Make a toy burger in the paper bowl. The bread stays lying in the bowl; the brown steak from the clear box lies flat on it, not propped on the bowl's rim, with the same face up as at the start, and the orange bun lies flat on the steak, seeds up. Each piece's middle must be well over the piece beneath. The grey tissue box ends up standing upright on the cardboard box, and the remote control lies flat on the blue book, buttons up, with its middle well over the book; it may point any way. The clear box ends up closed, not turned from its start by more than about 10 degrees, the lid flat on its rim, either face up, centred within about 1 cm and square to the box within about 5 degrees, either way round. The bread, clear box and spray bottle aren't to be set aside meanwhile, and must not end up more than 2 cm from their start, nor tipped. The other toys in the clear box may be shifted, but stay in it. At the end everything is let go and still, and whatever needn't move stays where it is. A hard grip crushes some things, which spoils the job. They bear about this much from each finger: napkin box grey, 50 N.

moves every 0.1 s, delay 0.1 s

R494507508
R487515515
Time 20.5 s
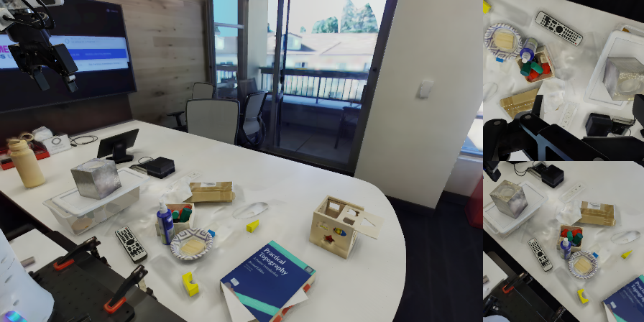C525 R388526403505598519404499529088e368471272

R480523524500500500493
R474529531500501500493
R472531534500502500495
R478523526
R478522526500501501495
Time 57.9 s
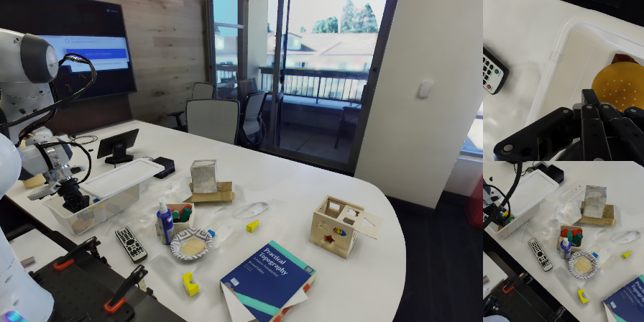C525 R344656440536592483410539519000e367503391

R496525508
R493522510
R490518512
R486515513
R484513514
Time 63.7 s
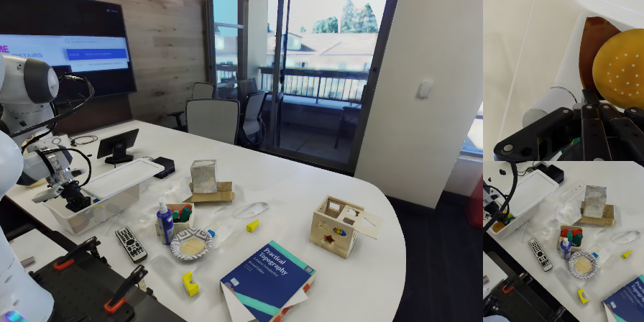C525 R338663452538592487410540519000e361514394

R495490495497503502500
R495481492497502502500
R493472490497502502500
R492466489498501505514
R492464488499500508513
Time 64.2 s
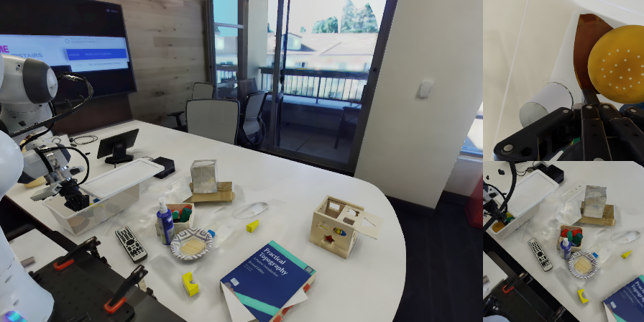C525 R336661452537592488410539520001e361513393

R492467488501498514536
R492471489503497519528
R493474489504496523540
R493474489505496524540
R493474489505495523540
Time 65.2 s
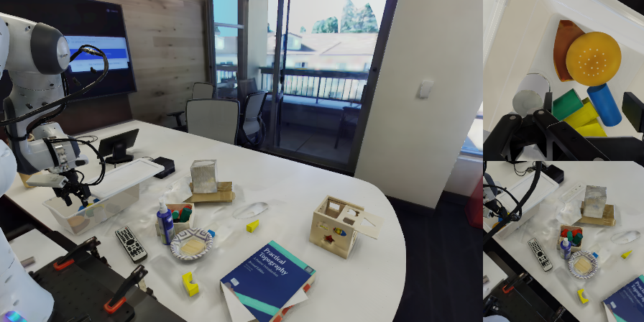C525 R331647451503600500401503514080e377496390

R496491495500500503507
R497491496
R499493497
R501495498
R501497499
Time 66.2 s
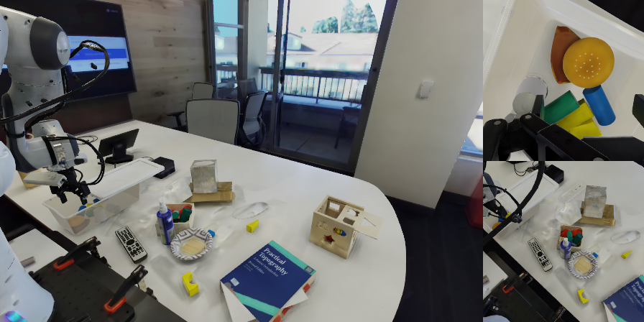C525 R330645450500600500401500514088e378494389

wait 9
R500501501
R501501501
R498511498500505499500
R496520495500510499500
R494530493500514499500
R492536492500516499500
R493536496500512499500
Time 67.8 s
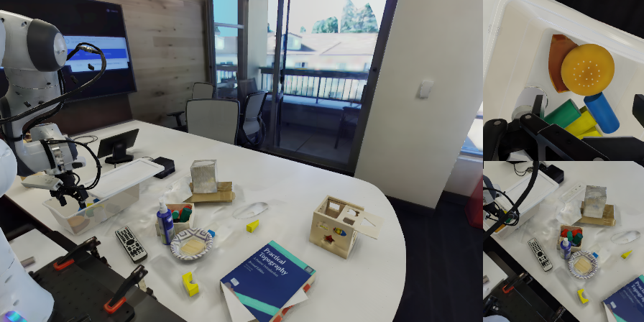C525 R329650447501600499403501524088e375496390

R495534500501508499500
R497531505501505500500
R498528507501503500500
R499522507
R499519507
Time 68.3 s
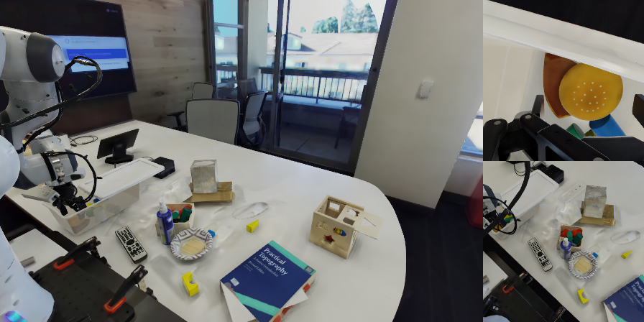C525 R328659445501600498404502529088e371502392

R498518507
R498515506
R499515505501501498500
R501514504
R501512504
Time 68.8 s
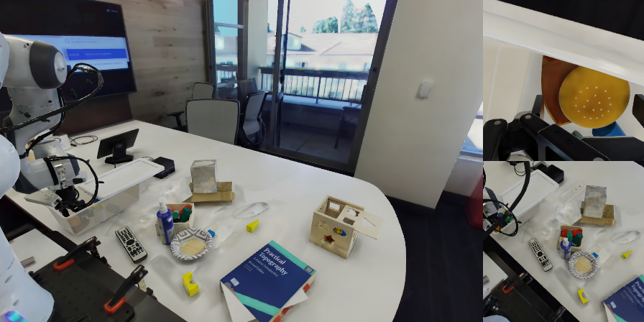C525 R328663446502600498404502529088e370506393

R504510502500501498500
R506508502500501497500
R506507502500501497500
R505506502
R503505502
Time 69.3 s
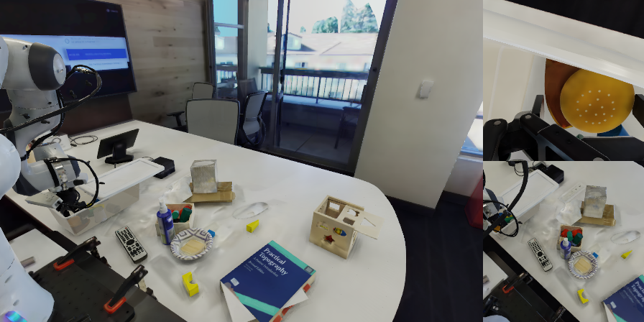C525 R329665445503600498404504529088e369507394

R502505502
R502505502
R502505502
R502505502
R502504501
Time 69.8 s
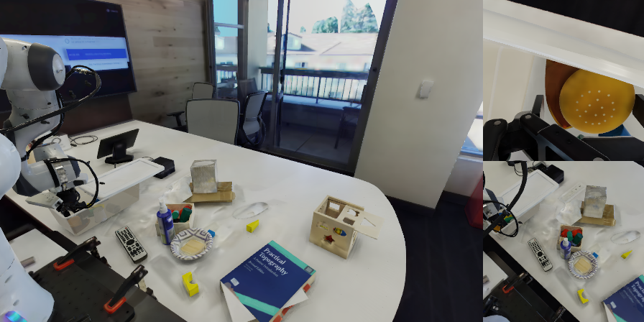C525 R329665445504600498405504530088e368507394

R502502501
hold
hold
hold
hold
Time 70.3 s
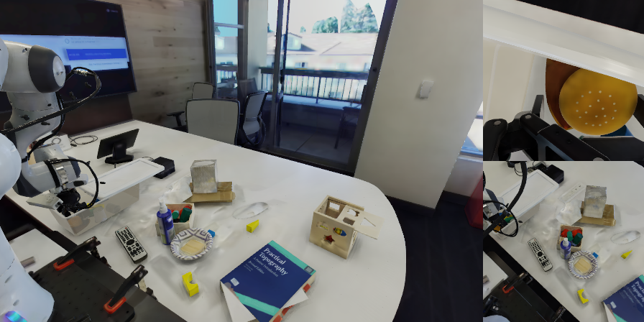C525 R329666446505600498405506530088e368508394

hold
R500501499
R500503499
R500505499
R500506500
R499505500500500500460
R499504501500500501460
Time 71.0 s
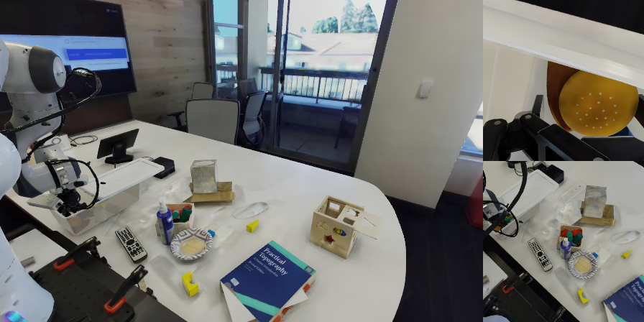C525 R330667446505600498405506530085e368509394

R499503501500500501460
R499502501500500501460
R499502500500500501460
R499502500500500501460
R499502500
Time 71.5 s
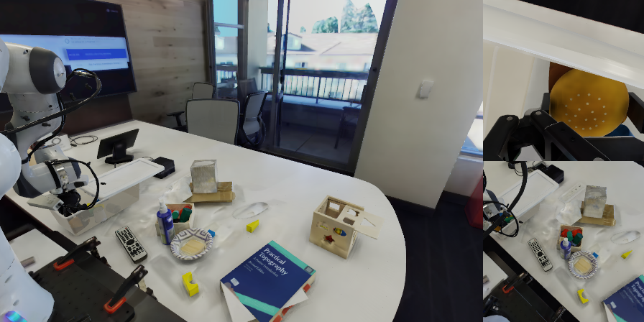C525 R330667446505600498405506530075e368508394

R499502500
R499502500
R499502500
R499493500
R499484500
R499468500
R499452500
R499430498
R502412493
R505425489
R510421483499499501490
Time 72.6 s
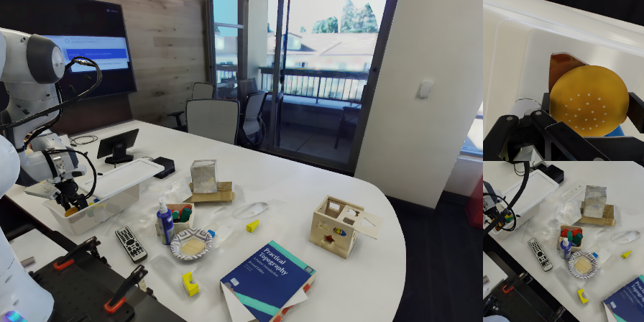C525 R327651451503600500405503531075e372499391

R513420478499499504490
R525433470499497503490
R538445464499494501490
R547458458498492499490
R538470462498494499490
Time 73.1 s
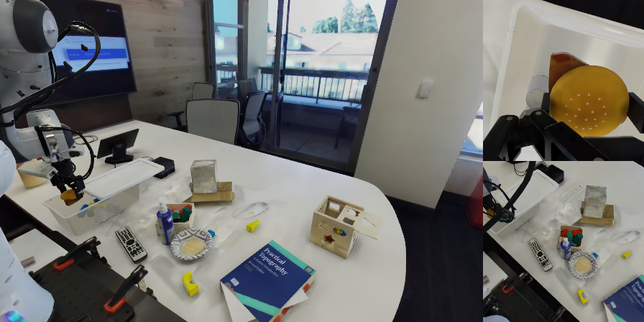C525 R334633447500600501404500528075e379484383

R536476462499494500490
R536478463500493501490
R539479462500492501490
R534480467500494501490
R536479468501494500490
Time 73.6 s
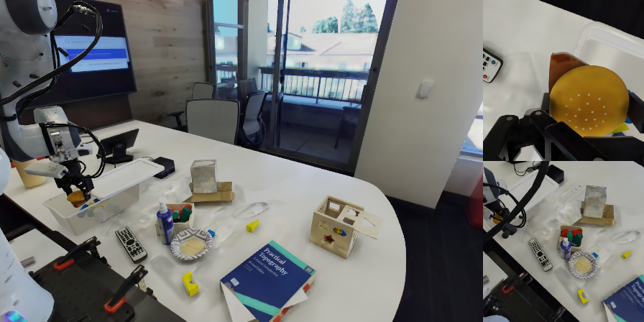C525 R348630438500600499402500521075e386476376

R537478467501493500490
R540478464501492500490
R534479469501493500490
R536479468502493500490
R537479467502493500490
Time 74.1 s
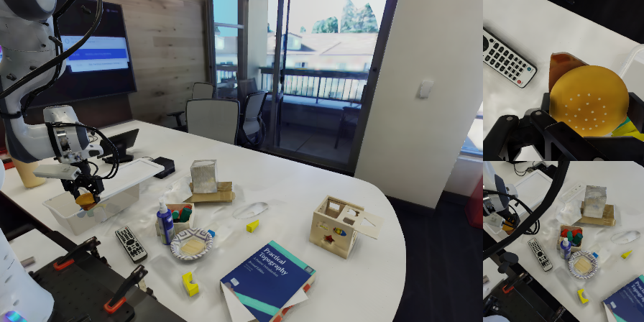C525 R360628431500600498401500513075e392471371

R540480465502492500490
R534481469502494500490
R535480469502494500490
R536480468501493499490
R540480466501492499490
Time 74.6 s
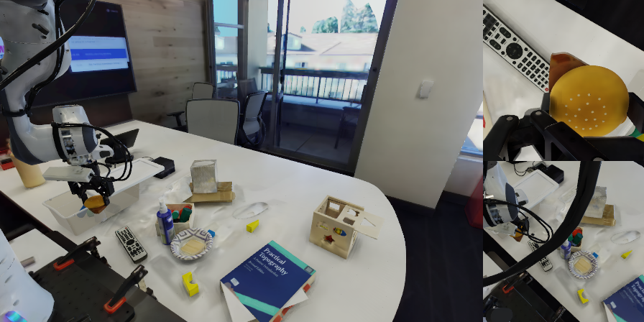C525 R373626423499600498400499505075e397467364

R534481471502494499490
R536482470502494499490
R537482468502493499490
R541482466502493499490
R534483471502494498490
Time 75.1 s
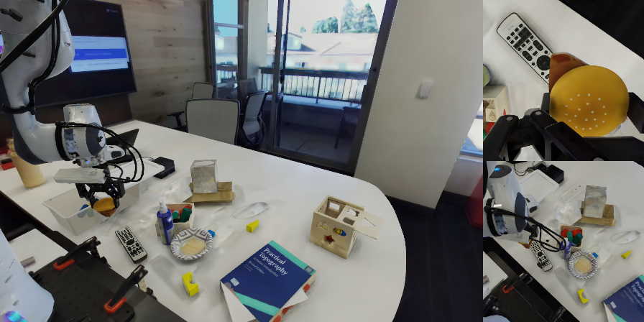C525 R386624415498600498400498497075e400463357

R536483470502494498490
R537483469502493498490
R541482467502492498490
R536484470502494497490
R538485470502494496490
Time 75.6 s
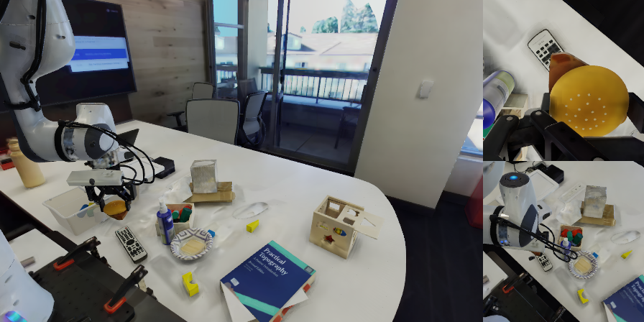C525 R398621409497600498400496491075e402460350

R539485469502493496490
R542485467502493497490
R536486471502494497490
R539488473502494496490
R541490474502493496490
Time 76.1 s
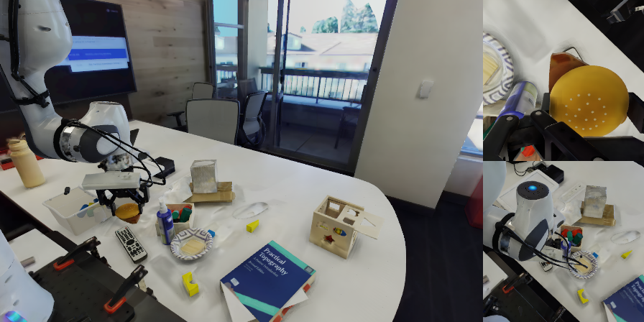C525 R412619401496600499402496483075e402458344

R546491474502492496490
R540492476501494496490
R542496482501493496490
R543499488501491497490
R548503493501489497490
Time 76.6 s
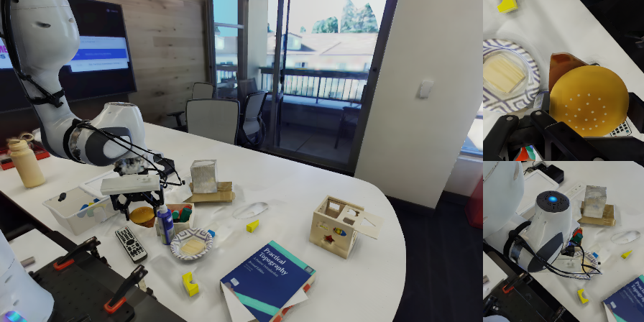C525 R426619395498600499403498475075e405458341

R539504496501492498490
R534511506501492499490
R530517515500491500490
R532522523501490500490
R525519520501492500490
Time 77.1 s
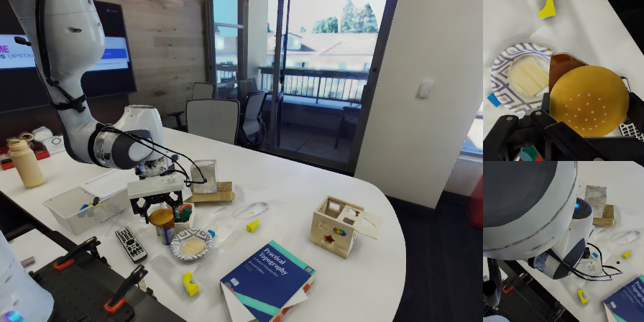C525 R440622397500600500406500465075e414461343

R522524522500492501490
R520528524500491500490
R522531528500491500490
R518526524500492500490
R516531521501494500490
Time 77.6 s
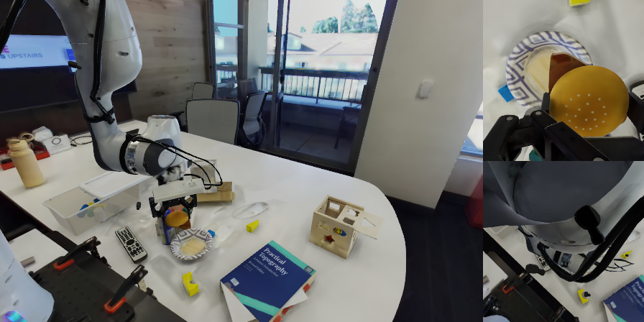C525 R448631406499600499410499457075e425470352

R515536518501495499490
R514537516501496499490
R510538514501497499490
R507536511
R505531509
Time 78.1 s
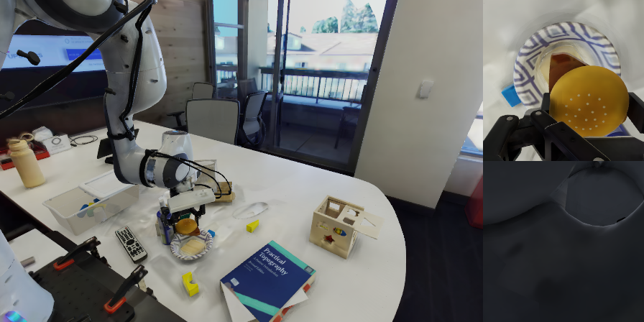C525 R452645410499600499412498453075e433481361

R504525507
R504518507
R504513506
R503509505
R502506504
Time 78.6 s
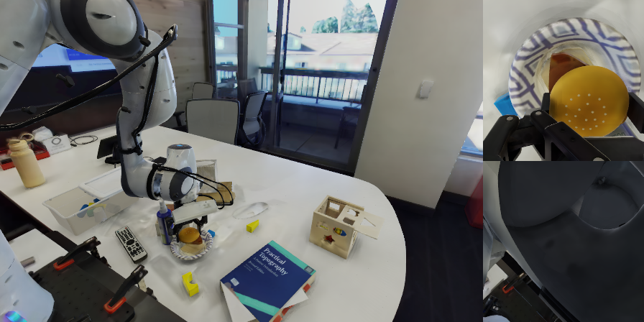C525 R453654411498600499412498452075e436489367

R502505504
R501504503
R502504503
R501502503
R501499503
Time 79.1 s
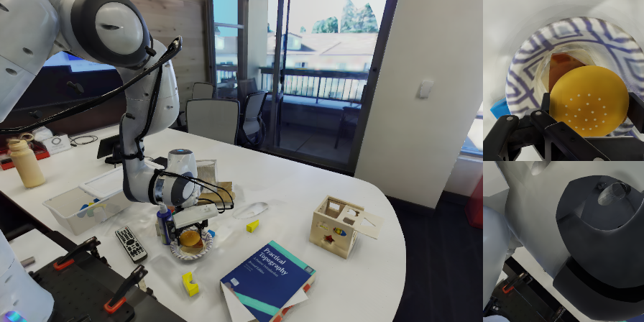C525 R453658411498600499412498452075e437492369

R501497503
R502495503
R502494503
R501494502
R500494501
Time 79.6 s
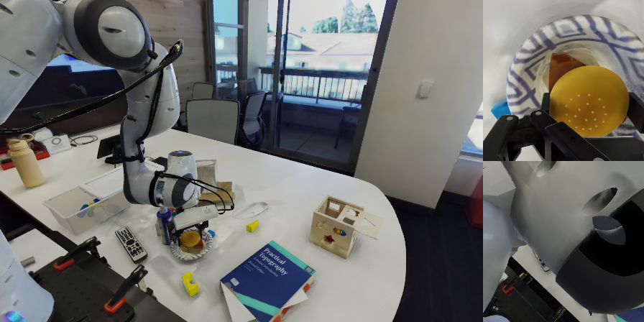C525 R453659412499600500412499453075e437493370

R500495500
R500495499
R500495498
R500495498
R499496497
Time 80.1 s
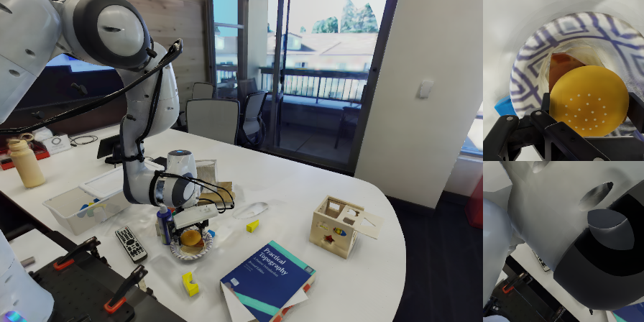C525 R453658413500600500412500453075e436493370

R498497497
R498499497
R498500497
R499500498
hold
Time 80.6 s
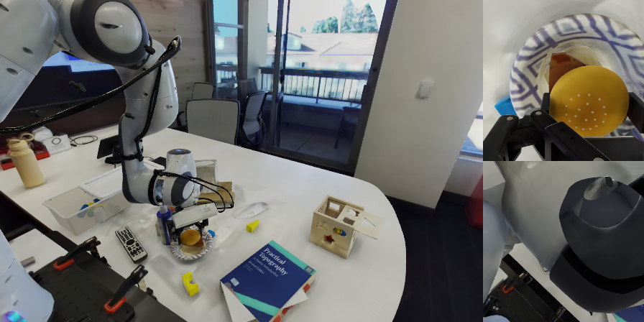C525 R453657412500600500412500453075e436492370

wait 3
R500506501
R500511501
R500516501
R500520502
R499522503
R500523505
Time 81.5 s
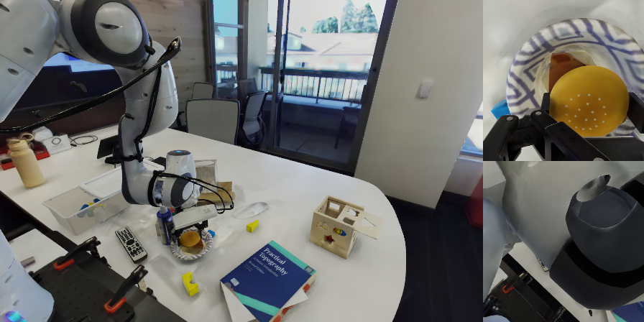C525 R453659410500600499412499453075e436493370

R502521507
R502520508
R503518509
R502516509
R502515508502500500514
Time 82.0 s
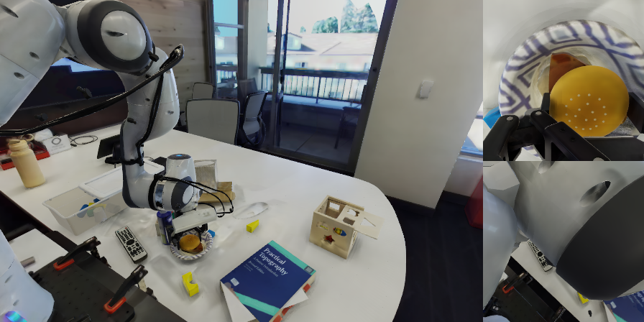C525 R452661410500600498412499453075e436495372

R502513508502500500513
R502513508502500500513
R502512508502500500507
R502512507
R501512506
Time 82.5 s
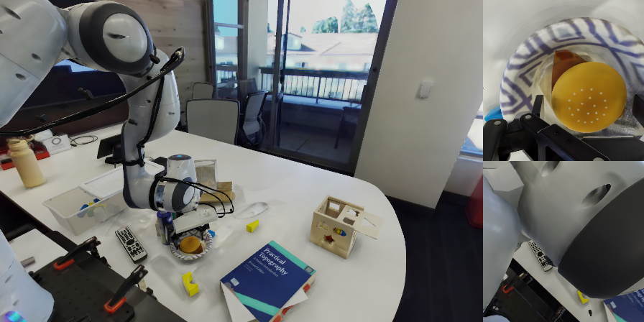C525 R453662411500600499412499453088e436496372

R501510504
R501506502
R500502501
hold
R499497499
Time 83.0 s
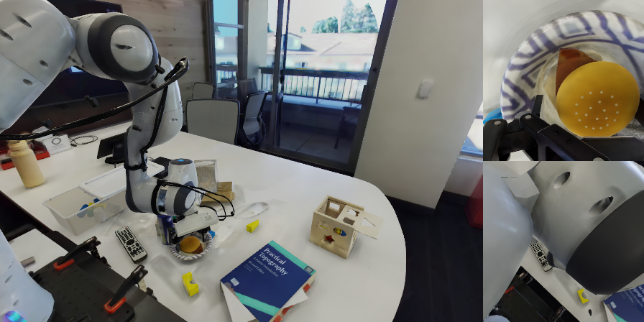C525 R453665412500600500412500453088e437499373

R499487499
R499476499
R499462499
R498449498
R496431494
R495417490
